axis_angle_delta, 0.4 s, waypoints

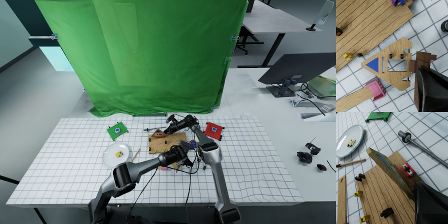R 485 -1 50, 2 76 -65, 84 -36 -40, 0. L 262 -111 82, 22 -13 -97, -52 -86 0, 4. Camera -58 -43 899, 65 2 -76, 2 -100 -1

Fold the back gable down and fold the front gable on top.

right position: -2.1 0.2 0.8; rotation: 0.37 -0.80 0.47 2.0
left position: 0.0 0.0 0.0; gripper: 0.0
